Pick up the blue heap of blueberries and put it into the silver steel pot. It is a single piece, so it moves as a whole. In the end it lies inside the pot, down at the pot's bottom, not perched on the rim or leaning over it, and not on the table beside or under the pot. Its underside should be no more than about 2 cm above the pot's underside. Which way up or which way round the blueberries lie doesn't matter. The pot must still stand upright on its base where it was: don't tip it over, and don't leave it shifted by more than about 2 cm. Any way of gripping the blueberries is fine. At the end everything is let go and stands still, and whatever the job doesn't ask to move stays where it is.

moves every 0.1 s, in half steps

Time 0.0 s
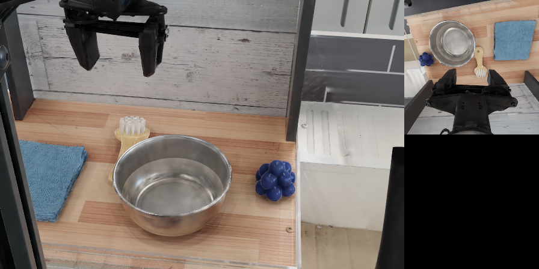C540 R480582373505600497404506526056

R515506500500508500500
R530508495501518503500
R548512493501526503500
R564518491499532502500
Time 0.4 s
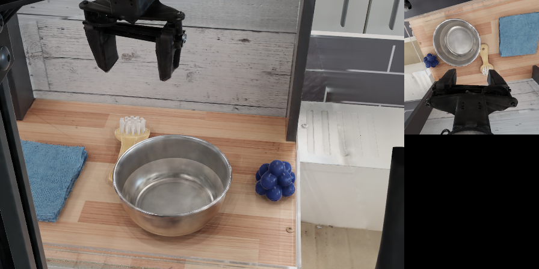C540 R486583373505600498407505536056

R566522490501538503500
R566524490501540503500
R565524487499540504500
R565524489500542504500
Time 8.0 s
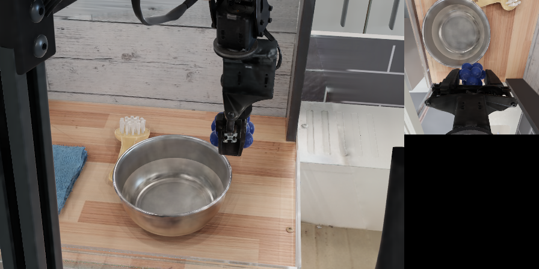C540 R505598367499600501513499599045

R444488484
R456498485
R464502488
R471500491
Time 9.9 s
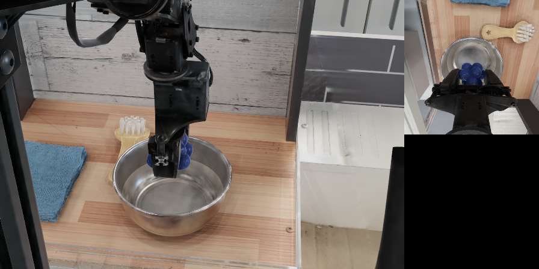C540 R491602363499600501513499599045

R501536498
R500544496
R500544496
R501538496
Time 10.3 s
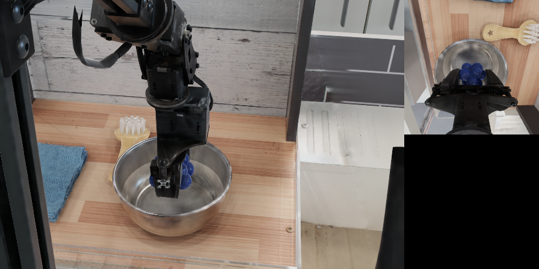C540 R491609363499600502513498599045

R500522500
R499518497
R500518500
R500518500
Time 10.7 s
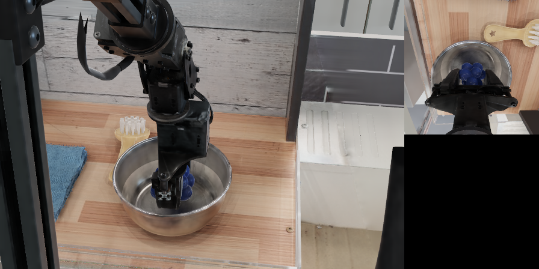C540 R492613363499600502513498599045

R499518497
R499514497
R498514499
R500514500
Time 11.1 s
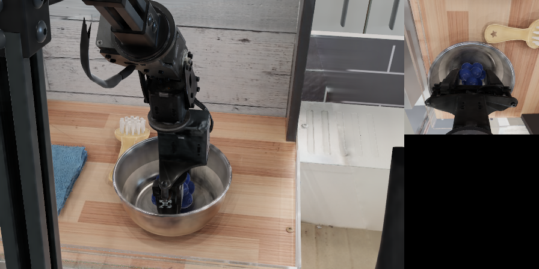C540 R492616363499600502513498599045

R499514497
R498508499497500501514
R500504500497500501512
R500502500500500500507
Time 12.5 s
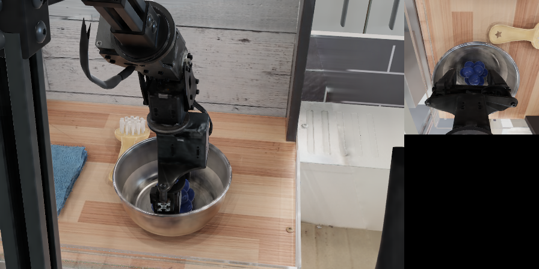C540 R491614361498600499513502599055

R500412504
R502416507
R502426507
R502458505
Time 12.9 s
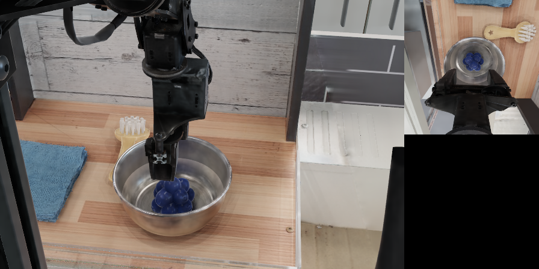C540 R491600362498600500513500599055

R502482505
R502494501
R502496501
R502496501
R502496501
R502494501
hold
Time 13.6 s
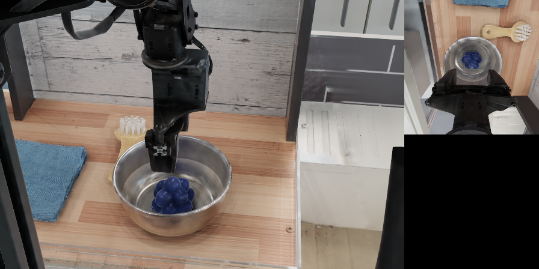C540 R491598362499600501513500599055

hold
hold
hold
hold
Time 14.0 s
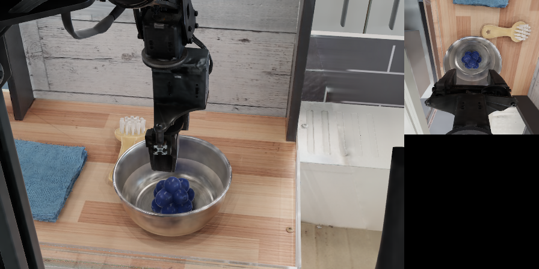C540 R491598362499600501513499599055

hold
hold
hold
hold
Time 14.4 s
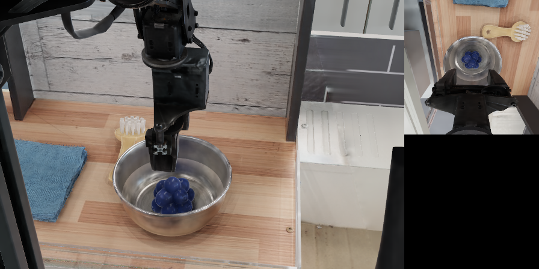C540 R491598362499600501513500599055

hold
hold
hold
hold
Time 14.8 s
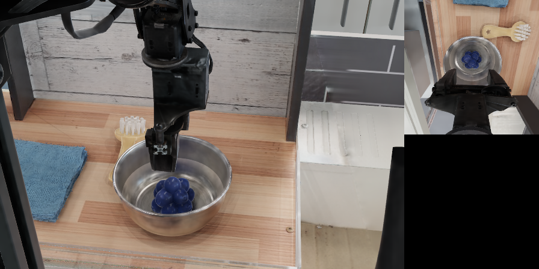C540 R491598362499600501513499599055

done
